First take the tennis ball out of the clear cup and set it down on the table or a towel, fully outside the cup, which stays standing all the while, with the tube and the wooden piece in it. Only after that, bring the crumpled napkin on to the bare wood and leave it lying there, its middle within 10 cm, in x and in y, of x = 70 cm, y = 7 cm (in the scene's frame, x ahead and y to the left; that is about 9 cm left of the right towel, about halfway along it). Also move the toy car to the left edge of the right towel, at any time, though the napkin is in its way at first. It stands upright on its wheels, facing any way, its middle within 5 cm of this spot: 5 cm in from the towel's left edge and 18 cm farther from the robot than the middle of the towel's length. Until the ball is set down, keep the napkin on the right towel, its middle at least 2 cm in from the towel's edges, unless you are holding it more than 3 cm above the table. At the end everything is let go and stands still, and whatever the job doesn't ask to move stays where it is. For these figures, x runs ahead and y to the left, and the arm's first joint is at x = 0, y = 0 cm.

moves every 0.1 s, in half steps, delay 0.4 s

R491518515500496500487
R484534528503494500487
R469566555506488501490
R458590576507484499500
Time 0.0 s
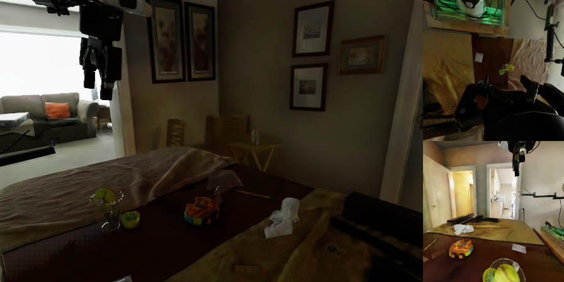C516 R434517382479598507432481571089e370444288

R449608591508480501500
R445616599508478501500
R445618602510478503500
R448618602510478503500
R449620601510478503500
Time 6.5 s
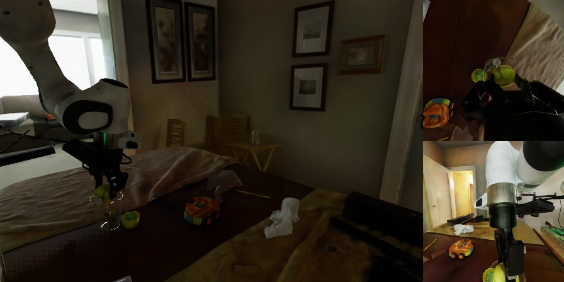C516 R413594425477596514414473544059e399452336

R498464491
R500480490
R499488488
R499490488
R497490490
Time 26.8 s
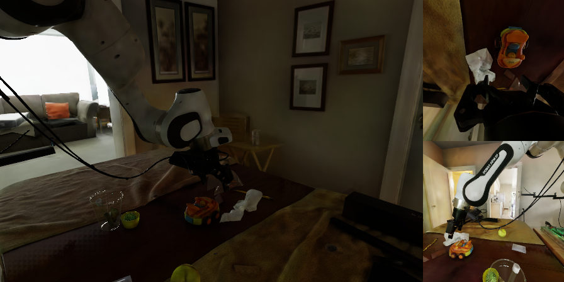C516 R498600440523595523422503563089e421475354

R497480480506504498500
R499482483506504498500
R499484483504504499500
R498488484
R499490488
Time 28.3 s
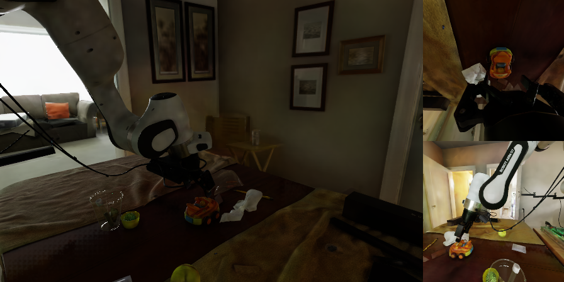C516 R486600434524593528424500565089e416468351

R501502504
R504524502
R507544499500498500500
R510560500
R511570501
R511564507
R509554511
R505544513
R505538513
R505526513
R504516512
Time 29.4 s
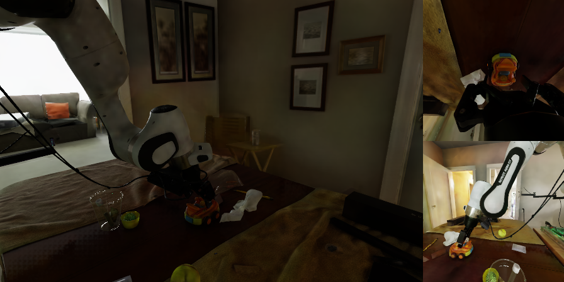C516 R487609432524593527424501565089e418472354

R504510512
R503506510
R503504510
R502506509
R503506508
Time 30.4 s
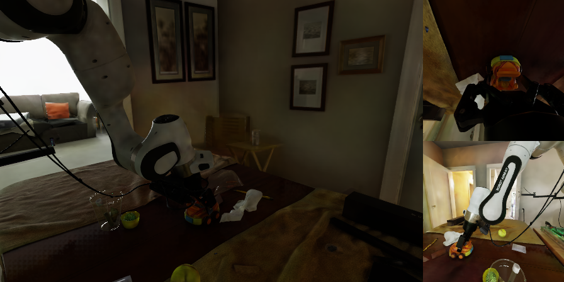C516 R488614434524593528424500565089e421477356

hold
hold
R499498498499500498460
R499498498499500498460
R499498498499500498460
R500498497499500498465
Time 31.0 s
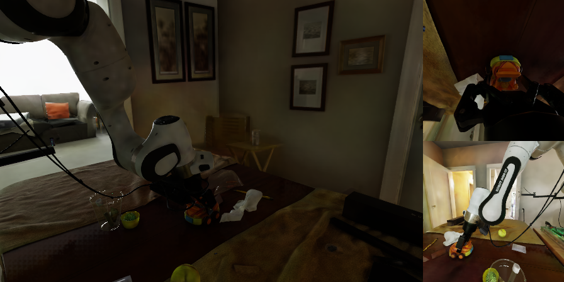C516 R488615434524593529424500565089e422477356

R500498497499500498472
R502498496499500498472
R502498496500500500472
hold
hold
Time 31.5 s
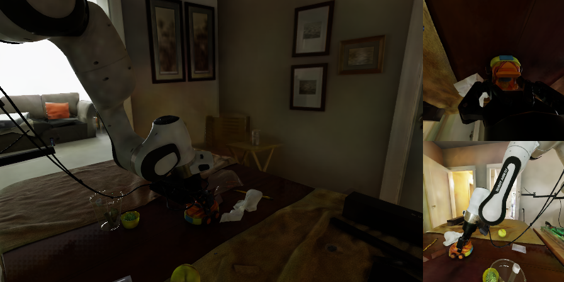C516 R487615434524593529423500564068e421477356

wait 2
R502486499
R500474500
R500454500
R498438501
R496434498
R491438492
R489456489
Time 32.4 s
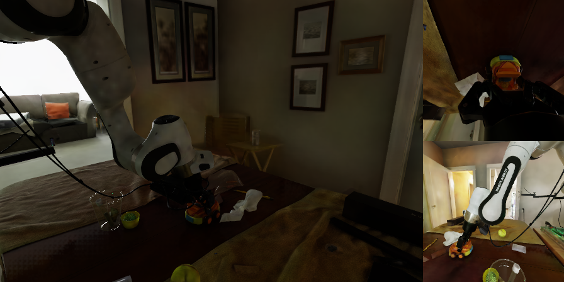C516 R488614435524593529424500564068e421477356

R486474488495500504490
R485488487494500502490
R486496488494500502490
R485496491495500504490
R487494493
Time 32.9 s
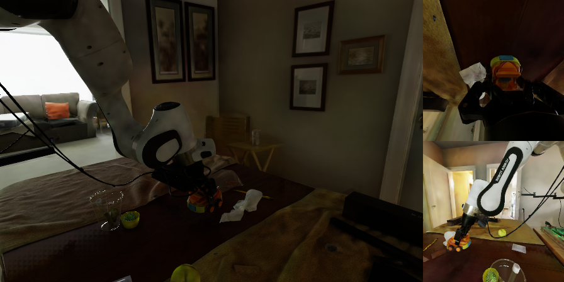C516 R490605436526592531424500565068e419472353

R491494495
R493494495
R496496498
hold
hold
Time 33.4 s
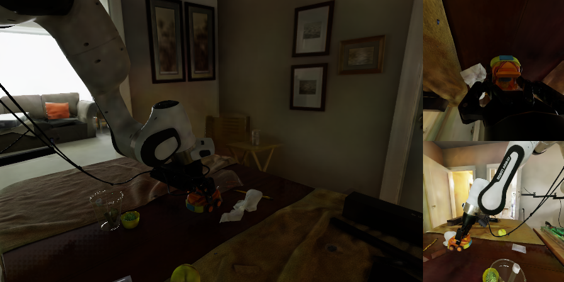C516 R489604435525592529423500564068e418471352

hold
hold
hold
hold
R501476502
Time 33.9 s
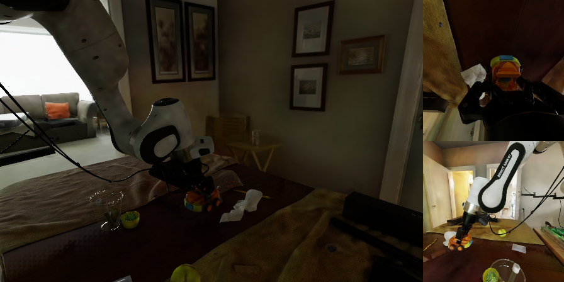C516 R488603434524593529424500565068e418470352

R501452502
R513414500
R522384496
R567404488
R608436482
R642474480
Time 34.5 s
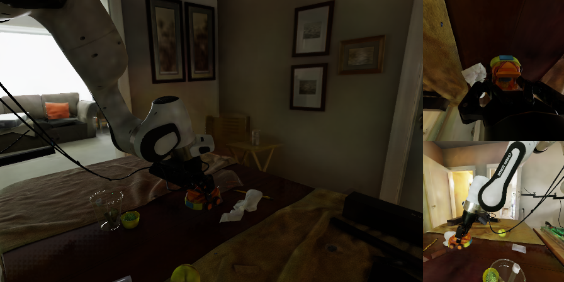C516 R488601435524593529424500565068e417469351

R664502483
R670514494501494502490
R670520506501494502490
R671522514504494502490
R670520519506492501490
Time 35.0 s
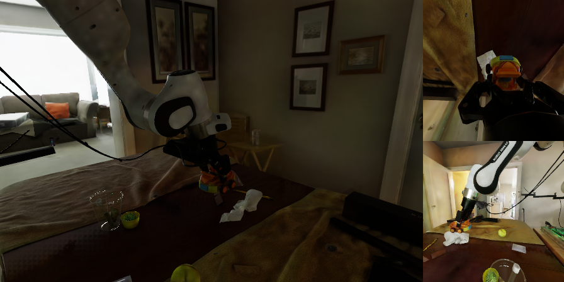C516 R503585430525593527425501567068e418464344

R673520519507492502490
R674518518507494502490
R657544519510494503490
R640572523510494503490
R595612530510494503490
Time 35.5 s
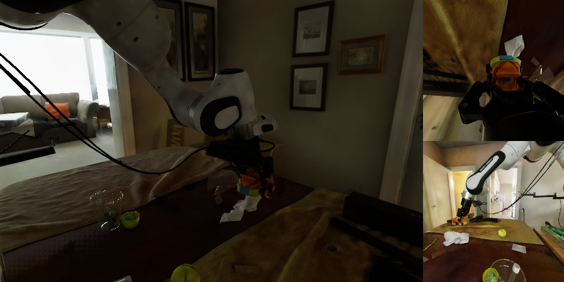C516 R532585424525594525425503566068e432475344

R560642534510494500490
R533634535510494500490
R523612533512494499490
R523576530513496497490
R525550526512496496490
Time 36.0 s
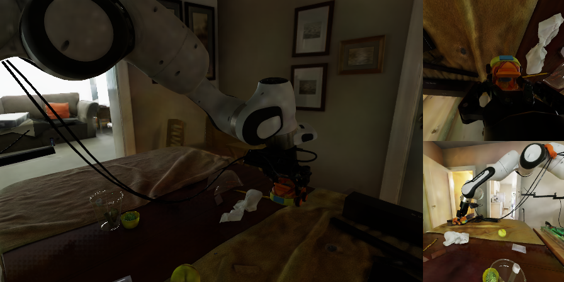C516 R555593421524594524425503566068e445493344

R524526521512496496521
R522514521512496496521
R520508520512496496521
R518508516512496499513
R514512515512496499500
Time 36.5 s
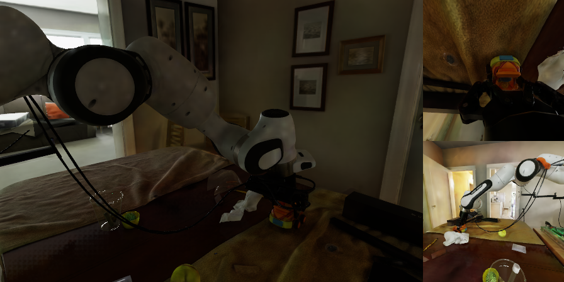C516 R556611423523595523425502566068e449508347

R513516513510496500500
R512516509509496498500
R511512507506498498500
R507504505
R502498506
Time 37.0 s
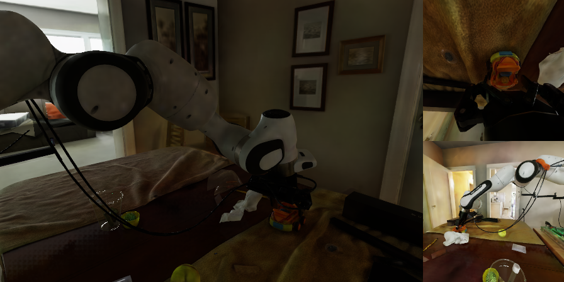C516 R557611424523594525424501565089e449510347

R498494504
R497494502
R496498498
R496500498
R496500498
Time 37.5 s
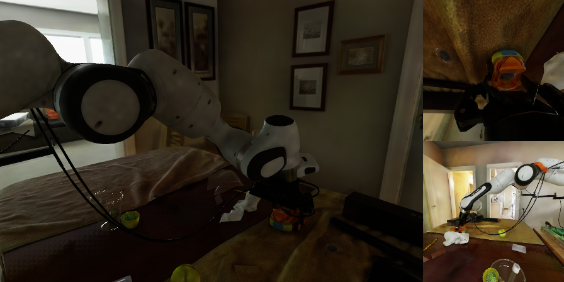C516 R559613425524593529424499564089e451513346

R495500497
R496500498
R496500498
R495500497
R496500495
R496500495
R496500495
R499500496
R499498496
R499498496
R499498496
R498474497
R498452497
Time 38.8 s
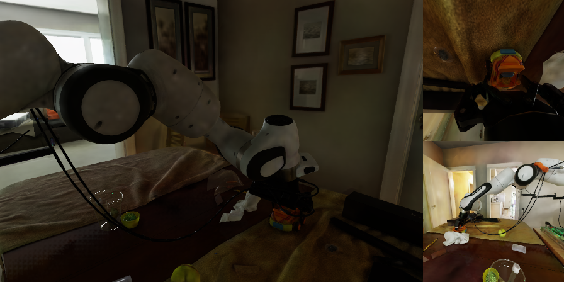C516 R558613426524593529423499564089e450513346

R489414493
R480388488
R464376477
R450374465
R445398462497500505500
R445422462497500505500
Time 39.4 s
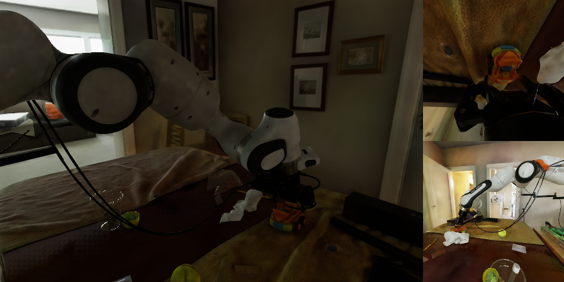C516 R559606426525592530423500564089e450507346

R455458472497500505500
R468484482
R480500490
R489506496
R496506501
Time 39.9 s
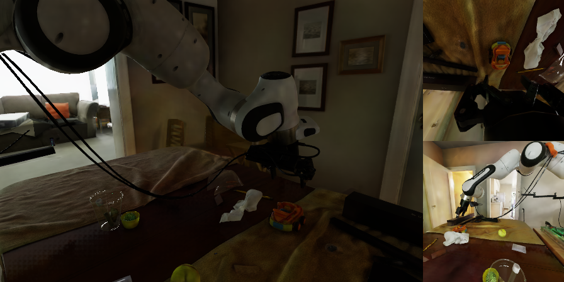C516 R555585422525592530423500564089e445489342

R498502504
R499498506
R501498504
R501498504
R502498503
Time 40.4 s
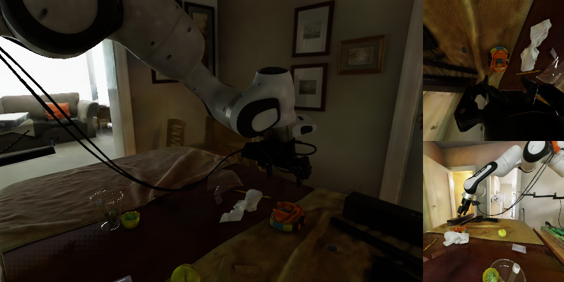C516 R551584420524593528424500564089e443484341

R502498503
hold
hold
hold
hold
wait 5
